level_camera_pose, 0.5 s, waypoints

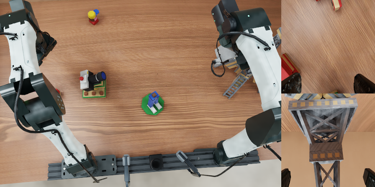R 359 636 348, 70 70 16, -17 -6 98, 82. L -370 738 388, -18 98 10, 48 0 88, 52. Camera 883, -1 95 31, 100 1 0
R590659337570570516483494598082 L408684347482598510548500588052

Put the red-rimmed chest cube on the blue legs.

R590659337570570517483493598082 L393697360475597506520499598046
